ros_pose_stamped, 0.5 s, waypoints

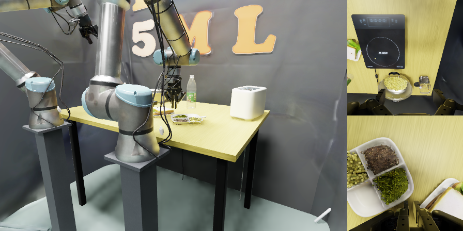R 483 -149 67, 0 0 -100, -24 97 0, 13. L 381 361 424, 49 -2 -87, -1 100 -3, 88. Camera -479 -763 311, 81 52 -25, 54 -84 0
right_pose: {position: {x: 0.4826, y: -0.1494, z: 0.0665}, orientation: {x: -0.123, y: 0.992, z: 0.000, w: 0.002}}
right_gripper: {position: 0.0134}
left_pose: {position: {x: 0.3808, y: 0.3608, z: 0.4244}, orientation: {x: -0.007, y: 0.968, z: -0.012, w: 0.251}}
left_gripper: {position: 0.0876}

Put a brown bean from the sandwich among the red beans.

right_pose: {position: {x: 0.5118, y: -0.0078, z: 0.0680}, orientation: {x: -0.123, y: 0.992, z: 0.000, w: 0.001}}
right_gripper: {position: 0.0129}
